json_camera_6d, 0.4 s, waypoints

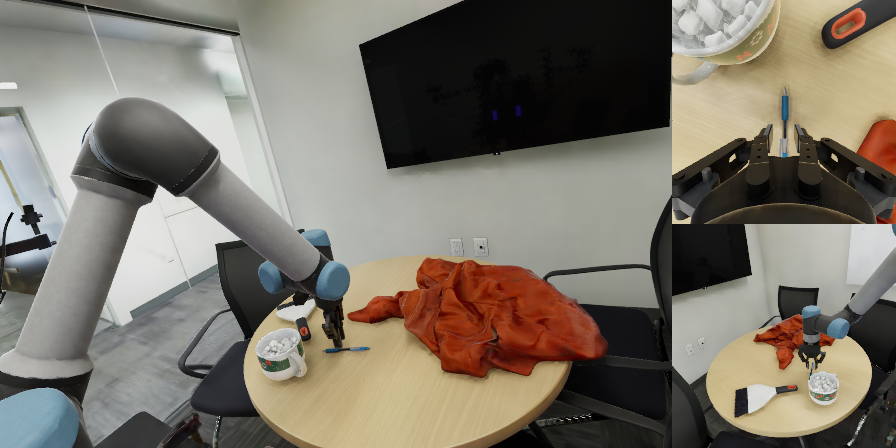R 8 306 890, 22 94 25, 21 -29 93, 29. Camera 561, -23 -94 -25
{"arm": {"position": [0.008, 0.306, 0.890], "rotation": [-0.953, 0.156, 0.261, 0.207, -0.295, 0.933], "gripper": 0.029}}

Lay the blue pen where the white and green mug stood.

{"arm": {"position": [-0.015, 0.205, 0.864], "rotation": [-0.950, 0.162, 0.265, 0.210, -0.294, 0.933], "gripper": 0.071}}
